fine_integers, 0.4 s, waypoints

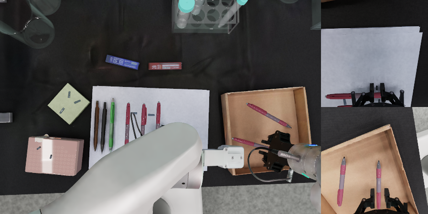R 364 -292 43, 0 0 -100, -94 34 0, 19. L 392 -44 15, 1 0 -100, -99 11 -1, 12. Camera 463 -31 594, 4 -2 -100, -7 -100 2
36401,-29235,4302,18032,-25719,-28,1931,39213,-4423,1531,-20871,23416,-80,1236

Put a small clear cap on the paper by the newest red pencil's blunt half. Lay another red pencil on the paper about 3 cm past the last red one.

36427,-29213,4373,18025,-25735,-16,1994,39833,-3450,4047,-20903,23374,-98,1282
